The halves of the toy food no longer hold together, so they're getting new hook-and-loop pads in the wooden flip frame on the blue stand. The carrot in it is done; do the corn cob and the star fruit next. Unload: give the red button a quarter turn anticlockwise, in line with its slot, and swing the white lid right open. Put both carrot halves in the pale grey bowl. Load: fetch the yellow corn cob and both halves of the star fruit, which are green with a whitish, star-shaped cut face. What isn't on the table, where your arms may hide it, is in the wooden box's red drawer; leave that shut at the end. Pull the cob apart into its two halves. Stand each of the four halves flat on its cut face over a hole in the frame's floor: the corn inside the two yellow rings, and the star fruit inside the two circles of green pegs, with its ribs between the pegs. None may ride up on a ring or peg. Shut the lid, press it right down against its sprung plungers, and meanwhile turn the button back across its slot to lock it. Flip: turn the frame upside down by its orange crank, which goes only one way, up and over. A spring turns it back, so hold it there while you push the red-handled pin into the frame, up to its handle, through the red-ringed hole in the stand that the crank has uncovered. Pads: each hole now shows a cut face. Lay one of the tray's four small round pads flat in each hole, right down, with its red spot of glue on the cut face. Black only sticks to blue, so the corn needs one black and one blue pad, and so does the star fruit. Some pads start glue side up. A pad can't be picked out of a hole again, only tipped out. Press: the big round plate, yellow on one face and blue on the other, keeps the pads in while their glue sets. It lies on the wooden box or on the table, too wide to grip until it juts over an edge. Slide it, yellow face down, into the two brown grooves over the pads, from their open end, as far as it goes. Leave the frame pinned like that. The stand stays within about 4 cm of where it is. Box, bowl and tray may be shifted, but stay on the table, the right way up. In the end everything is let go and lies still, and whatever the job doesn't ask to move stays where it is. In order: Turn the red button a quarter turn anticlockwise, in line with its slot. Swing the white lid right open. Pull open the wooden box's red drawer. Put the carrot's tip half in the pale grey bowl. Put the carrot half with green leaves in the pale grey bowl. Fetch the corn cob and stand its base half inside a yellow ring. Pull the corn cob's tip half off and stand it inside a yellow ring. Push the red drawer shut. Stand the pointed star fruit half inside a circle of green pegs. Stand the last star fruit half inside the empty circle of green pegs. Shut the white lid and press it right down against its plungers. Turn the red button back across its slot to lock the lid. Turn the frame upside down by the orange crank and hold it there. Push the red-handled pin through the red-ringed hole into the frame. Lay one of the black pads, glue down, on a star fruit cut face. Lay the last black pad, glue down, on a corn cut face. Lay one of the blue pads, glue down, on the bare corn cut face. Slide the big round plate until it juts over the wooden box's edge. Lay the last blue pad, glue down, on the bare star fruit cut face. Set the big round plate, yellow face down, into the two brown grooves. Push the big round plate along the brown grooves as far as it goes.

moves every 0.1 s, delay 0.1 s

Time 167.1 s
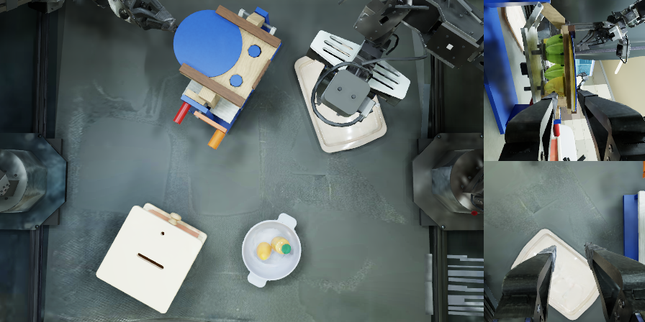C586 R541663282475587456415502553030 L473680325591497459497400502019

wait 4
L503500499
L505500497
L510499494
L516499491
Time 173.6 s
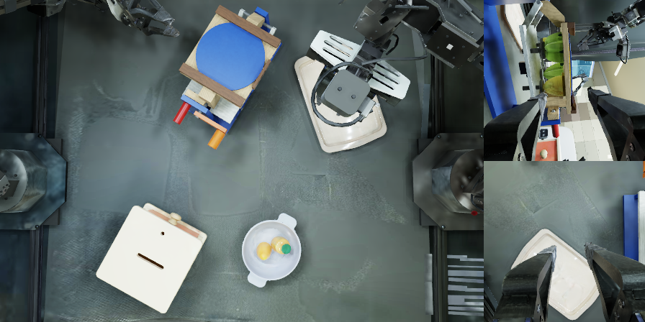C586 R541663282475587456415502553030 L473680324592497460497400502044

L497501500
L497500500
L497501500
L498501500
hold
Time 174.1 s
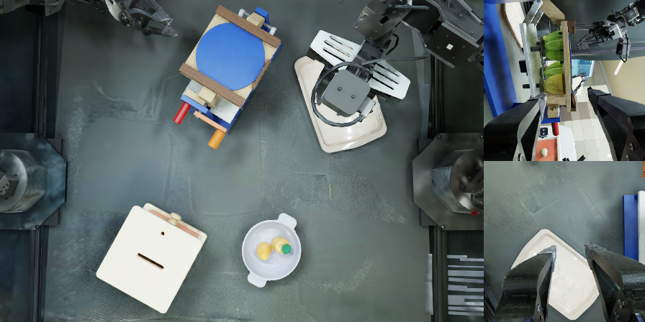C586 R541663282475587456415502553030 L472680324591497459497400502044

L498501501
L498501501
L498501501
hold
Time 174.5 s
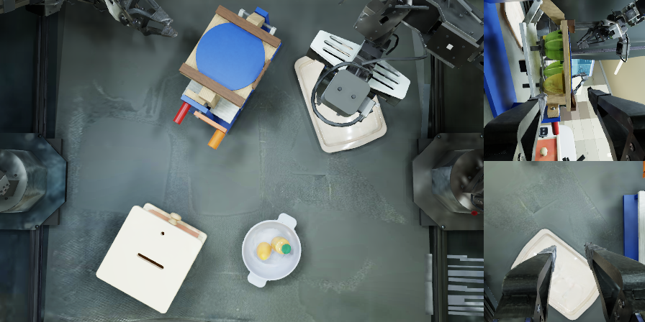C586 R541663282475587456415502553030 L472680324591497459497400502044

hold
hold
hold
hold
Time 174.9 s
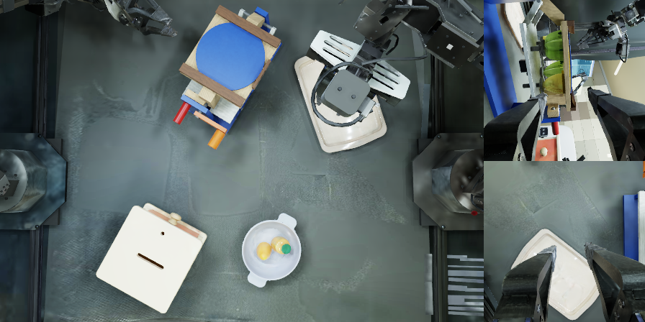C586 R541663282475587456415502553030 L472680324591497460497400502044

hold
hold
hold
hold
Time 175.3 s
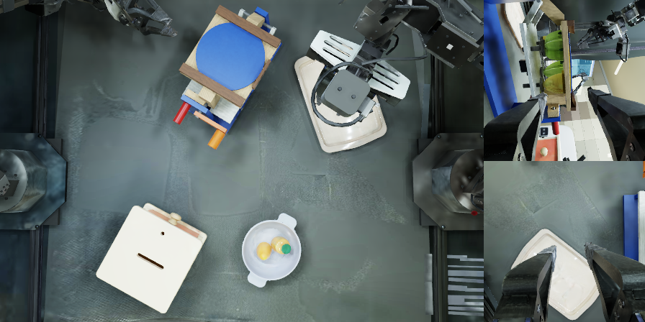C586 R541663282475587456415502553030 L472680324591497459497400502044

done
